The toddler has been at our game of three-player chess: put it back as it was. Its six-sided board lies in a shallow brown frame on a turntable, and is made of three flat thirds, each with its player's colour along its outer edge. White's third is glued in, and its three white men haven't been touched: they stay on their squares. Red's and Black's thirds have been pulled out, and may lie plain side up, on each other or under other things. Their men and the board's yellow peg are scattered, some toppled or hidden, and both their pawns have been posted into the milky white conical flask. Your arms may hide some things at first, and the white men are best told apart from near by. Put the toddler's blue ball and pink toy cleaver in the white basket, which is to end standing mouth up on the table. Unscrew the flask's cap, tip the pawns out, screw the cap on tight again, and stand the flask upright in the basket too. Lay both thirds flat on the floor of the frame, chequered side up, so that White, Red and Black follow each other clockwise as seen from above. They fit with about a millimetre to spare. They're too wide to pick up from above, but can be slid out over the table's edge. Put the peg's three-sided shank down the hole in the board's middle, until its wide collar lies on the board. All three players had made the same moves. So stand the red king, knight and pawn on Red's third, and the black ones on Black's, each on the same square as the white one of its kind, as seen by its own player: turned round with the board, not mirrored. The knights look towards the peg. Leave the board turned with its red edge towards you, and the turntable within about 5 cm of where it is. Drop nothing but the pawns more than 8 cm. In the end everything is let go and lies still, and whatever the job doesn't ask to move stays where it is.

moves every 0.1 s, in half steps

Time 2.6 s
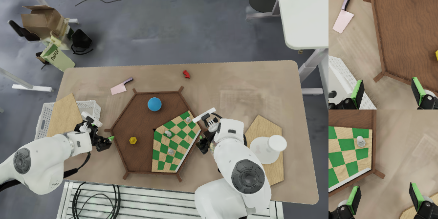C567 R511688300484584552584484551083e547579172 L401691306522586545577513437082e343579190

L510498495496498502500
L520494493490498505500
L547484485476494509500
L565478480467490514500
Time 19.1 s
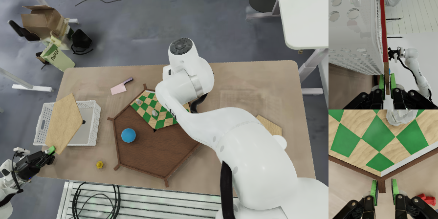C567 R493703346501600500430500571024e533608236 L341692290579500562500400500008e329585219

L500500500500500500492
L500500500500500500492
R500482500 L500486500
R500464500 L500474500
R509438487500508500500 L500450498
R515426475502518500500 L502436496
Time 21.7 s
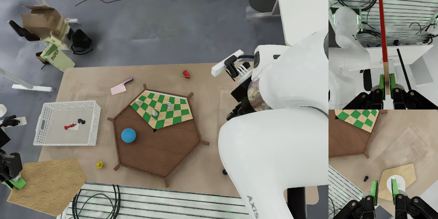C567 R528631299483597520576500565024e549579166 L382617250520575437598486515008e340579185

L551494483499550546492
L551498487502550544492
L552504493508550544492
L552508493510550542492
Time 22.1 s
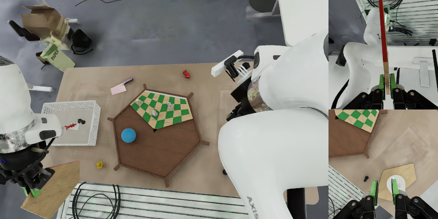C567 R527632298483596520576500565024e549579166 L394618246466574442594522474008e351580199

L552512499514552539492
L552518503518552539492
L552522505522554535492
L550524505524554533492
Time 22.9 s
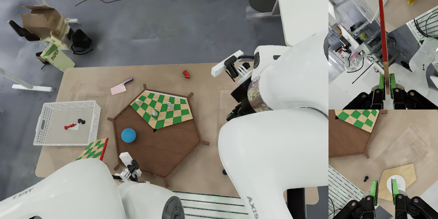C567 R527632298483596520576500565024e549579166 L417631248416552516533573440008e369584203

L553550519535556516492
L553554517537556512492
L551562519538556508492
L551566517538558504492
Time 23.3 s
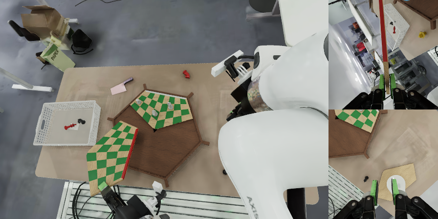C567 R527632298483596520576500565024e549579166 L430644251429535561505589454008e370584198

L549572519538558500492
L551576519538556498492
L549588519538556494492
L551596519536556490492
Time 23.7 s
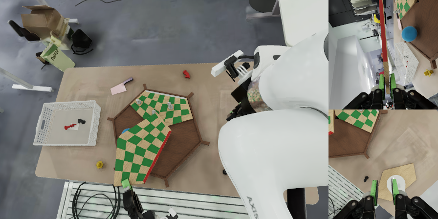C567 R527632298483596520576500565024e549579166 L440661254462516591493598480008e370584196

L545604516531554486492
L543604514529548484492
L533606512519534489492
L527608511514522491492
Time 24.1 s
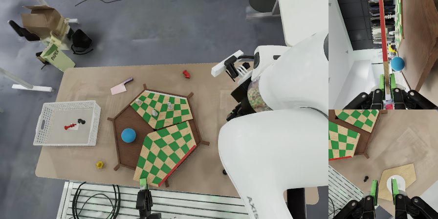C567 R527632298483596520576500565024e549579166 L447682256491503600498600497008e379588201

L517576509506508494492
L512546503
L508510500
L504496498
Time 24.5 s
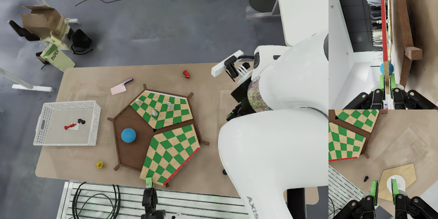C567 R527632298483596520576500565024e549579166 L450694257494501600500600499008e389595207

L500496500
L500496500
L500496500
L502496500
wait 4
L500508498
L500518496
L502528494
L502530496
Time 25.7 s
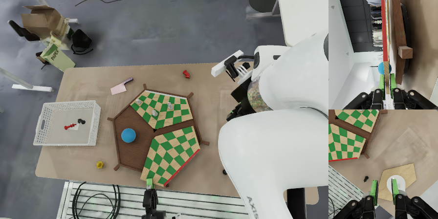C567 R527632298483596520576500565024e549579166 L450697256495500600500600500008e392596207

L502520498
L502512500
L502504500502500500514
L502506500502500500514
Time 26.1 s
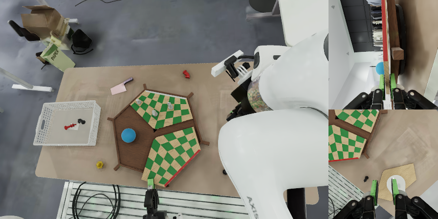C567 R527632298483596520576500565024e549579166 L450699256495500600500600500012e394598208

L500506500502500500514
L500506500500500500506
hold
L500504500
L500504500
hold
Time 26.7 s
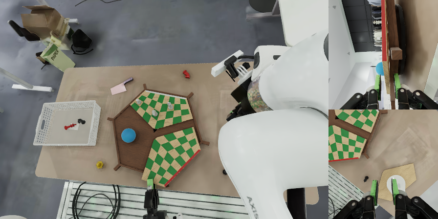C567 R527632298483596520576500565024e549579166 L450699256495499600500600501022e394599208

hold
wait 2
L501500484
L502500468
L503490446
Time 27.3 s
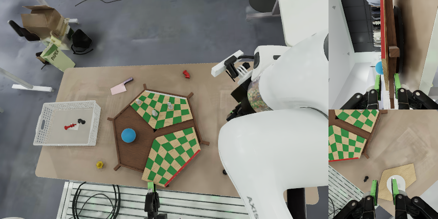C567 R527632298483596520576500565024e549579166 L450700253495499600500600501022e395599207

L501478438
L484468463492490498500
L466464494484480497500
L439472519469462490500
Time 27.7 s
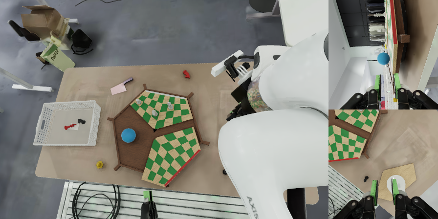C567 R527632298483596520576500565024e549579166 L446694246484507598504600493022e390594203

L423484520461454484500
L426492504457448478540
L438490493459450474540
L459496478460450470540
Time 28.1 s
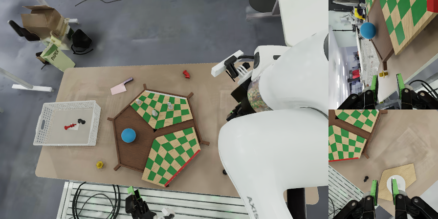C567 R527632298483596520576500565024e549579166 L432692247455540580528591470037e375586200

L472498471462450468540
L494500468464450464540
L506500470466450462532
L525502475470452458523
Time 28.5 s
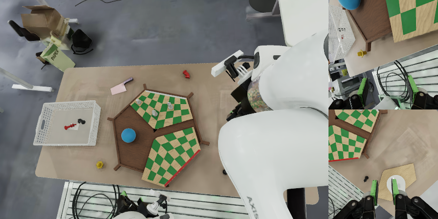C567 R527632298483596520576500565024e549579166 L432692241447571546564570466072e366582198

L537504476474452455514
L553504487478452455506
L562506493480452455500
L573508508481452453500
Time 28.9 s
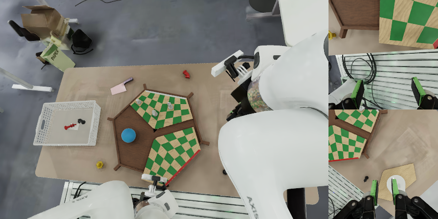C567 R527632298483596520576500565024e549579166 L445693239464592517591538486082e363582199

L575510518483452451500
L574512532487454453500
L570514538491456454500
L550518531494468468500
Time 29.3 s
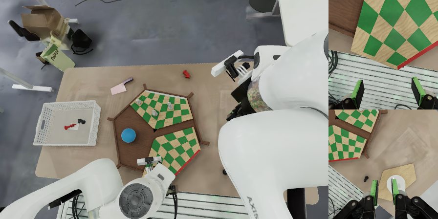C567 R527632298483596520576500565024e549579166 L460696246494600501598506517082e362582201

L531520522497480480500
L512512507500492492500
L504504502
L496500498
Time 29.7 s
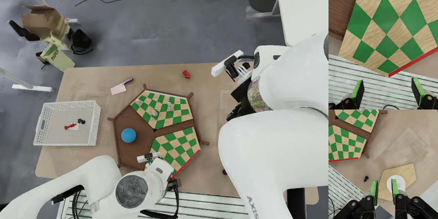C567 R527632298483596520576500565024e549579166 L463698248500600500597500523082e363582203

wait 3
L500510498
L502524500
L504532502
L502532502
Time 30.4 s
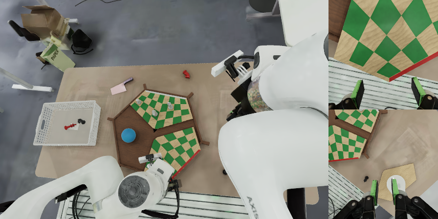C567 R527632298483596520576500565024e549579166 L463701248500600500597500523082e364583204

L500514508
L501504512
L501500518
L501502520
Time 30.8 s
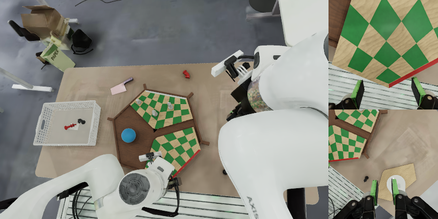C567 R527632298483596520576500565024e549579166 L463703250500600501597500523082e365583206

L501502522
L501500524
L501500524
L499500526
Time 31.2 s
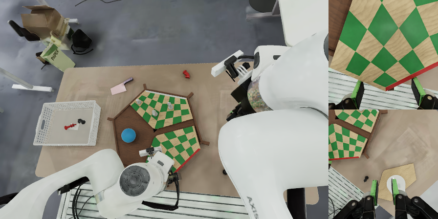C567 R527632298483596520576500565024e549579166 L463703254500600501597500523082e366584207

L501500524
L501500522
L501500520
L501500518
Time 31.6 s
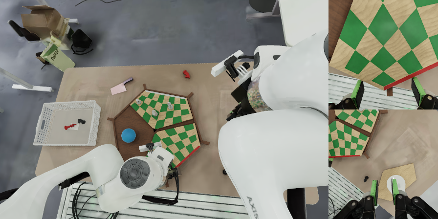C567 R527632298483596520576500565024e549579166 L463703258500600500597500523082e366584209

L501502516
L503502512
L501502512
L501502512
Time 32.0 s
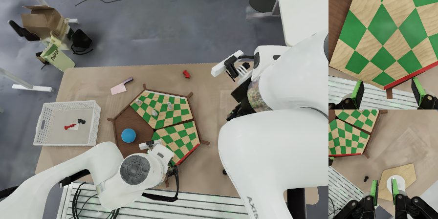C567 R527632298483596520576500565024e549579166 L463703259500600500597500523082e367584210

L501502510
L502502508
L502502506
L502502504
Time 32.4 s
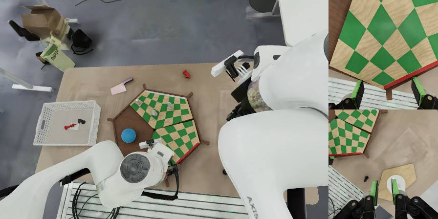C567 R527632298483596520576500565024e549579166 L463703260500600500597500523082e367585211

hold
hold
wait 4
L500488496
L500476492
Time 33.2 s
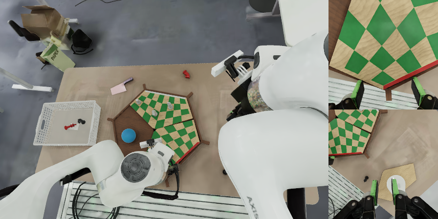C567 R527632298483596520576500565024e549579166 L463702261500600501597500523082e367585211

L520472503500488500500
L539478514498478500500
L568494532498468500500
L580502542498462500500
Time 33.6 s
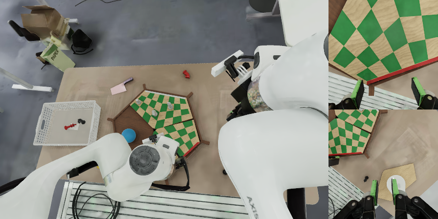C567 R527632298483596520576500565024e549579166 L470699264500600500593500537082e370587214

L586498543500460502500
L583494544500460502500
L576494540500464502500
L570498536500468500500
